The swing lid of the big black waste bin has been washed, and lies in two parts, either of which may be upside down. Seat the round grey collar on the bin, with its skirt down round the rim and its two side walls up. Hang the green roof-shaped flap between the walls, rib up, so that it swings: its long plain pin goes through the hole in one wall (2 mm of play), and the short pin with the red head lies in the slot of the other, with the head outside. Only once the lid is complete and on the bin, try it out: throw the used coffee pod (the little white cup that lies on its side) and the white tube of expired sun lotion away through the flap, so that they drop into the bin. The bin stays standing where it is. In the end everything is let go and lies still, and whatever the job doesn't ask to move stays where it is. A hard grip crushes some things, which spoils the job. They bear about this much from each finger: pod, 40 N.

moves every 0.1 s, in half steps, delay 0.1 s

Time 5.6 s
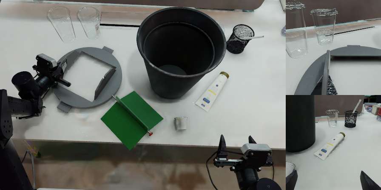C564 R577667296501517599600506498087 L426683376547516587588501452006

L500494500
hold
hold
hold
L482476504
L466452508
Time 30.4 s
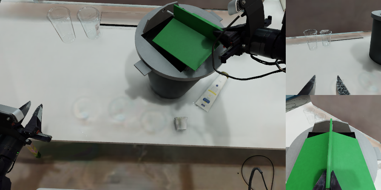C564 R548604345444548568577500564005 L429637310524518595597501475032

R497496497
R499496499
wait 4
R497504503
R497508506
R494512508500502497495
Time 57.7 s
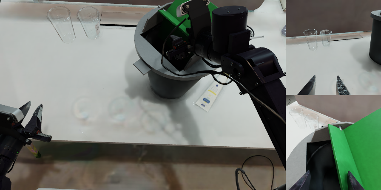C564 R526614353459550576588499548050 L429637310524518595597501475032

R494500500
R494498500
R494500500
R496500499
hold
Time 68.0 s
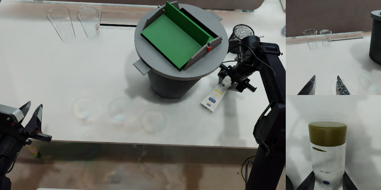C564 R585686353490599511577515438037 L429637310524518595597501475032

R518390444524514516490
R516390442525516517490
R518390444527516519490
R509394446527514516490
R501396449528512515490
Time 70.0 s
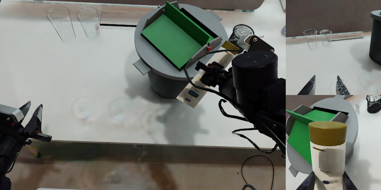C564 R543609322495559581588541476037 L429637310524518595597501475032

R415414504539494477490
R426418519537498475490
R436426532536500474490
R457438550532504472490
R472444563530508474490
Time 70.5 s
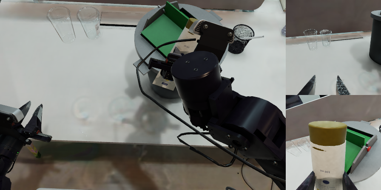C564 R523596326500538592596525490037 L429637310524518595597501475032

R487456549524508482490
R496462554521510485490
R505462565520512483490
R506464575521514482490
R503472575520514480490
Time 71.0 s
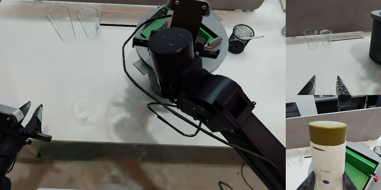C564 R519591341511524596599508487037 L429637310524518595597501475032

R505472576521514482490
R506474558520510486490
R507490535516508493490
R508504520514506497490
R506522509508504500490
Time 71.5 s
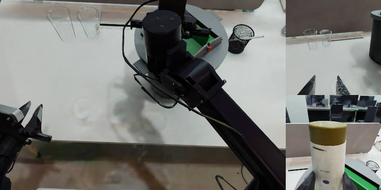C564 R519593355521513597598496480036 L429637310524518595597501475032

R506528500508500503490
R510522493510500507490
R509518494511500509490
R506500497510500507490
R506498497508500506490
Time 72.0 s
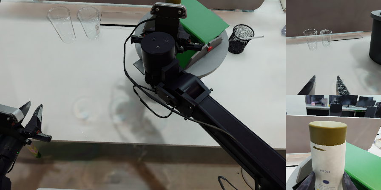C564 R519606356521513597598494479036 L429637310524518595597501475032

R506500497508500506490
R506506497507500507490
R503494497507500507490
R504488496507500507490
R504486496508500506490
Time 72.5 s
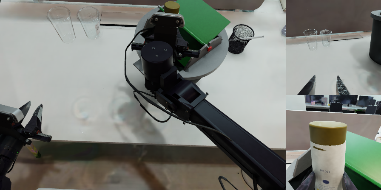C564 R520612356521513597598493479036 L429637310524518595597501475032

R506490497508500506490
R504490499508500506490
R503488497507500507490
R504488496507500507490
R504486496507500507490
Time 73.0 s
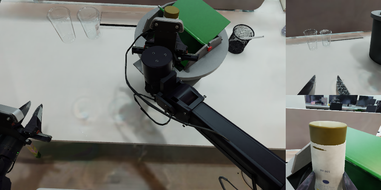C564 R520616356522513597598493479036 L429637310524518595597501475032

R504480499508500506490
R504474499508500506490
R504472499508500506490
R503474497507500507490
R503474497507500507490
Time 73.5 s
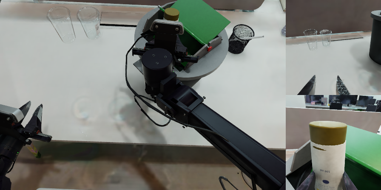C564 R520617355522512597598494479036 L429637310524518595597501475032

R501480499506500506490
R500486500
R500492500
R500494500
hold
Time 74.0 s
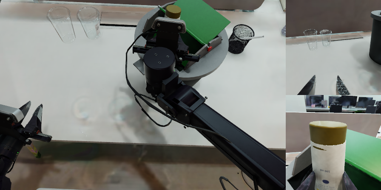C564 R520614355521510597598497479036 L429637310524518595597501475032

hold
hold
hold
R500502500500500500519
R500504500499500499519
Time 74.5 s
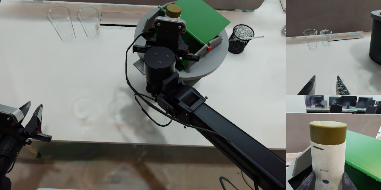C564 R520614355521510597598497479037 L429637310524518595597501475032

R500504500499500499514
R500508500
R495494477
R491478456
R490468440
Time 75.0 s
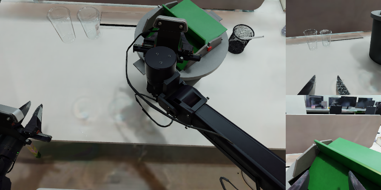C564 R520611353521509597598498479053 L429637310524518595597501475032

R488468439
R490472440
R490472440
R495488463
R500504486
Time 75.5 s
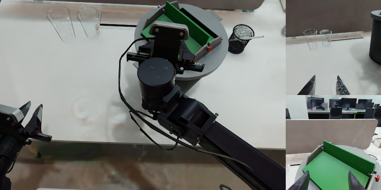C564 R517601339521509597598499479053 L429637310524518595597501475032

R500514500
R499514501
R499514501
R499514501
R499512501
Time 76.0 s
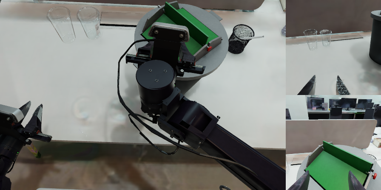C564 R517601338521509597598498479053 L429637310524518595597501475032

R499510501
R499506501
hold
hold
hold
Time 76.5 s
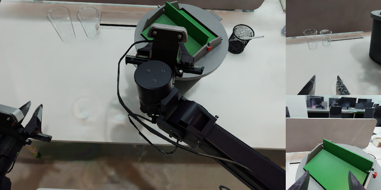C564 R517602338521510597598497479053 L429637310524518595597501475032

hold
hold
hold
hold
hold
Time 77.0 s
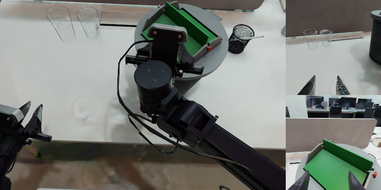C564 R517602338521510597598497479053 L429637310524518595597501475032

hold
hold
hold
hold
hold
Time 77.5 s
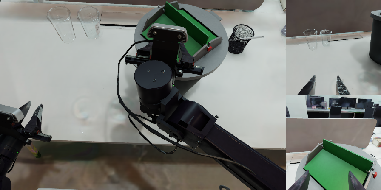C564 R517602338521510597598497479053 L429637310524518595597501475032

done
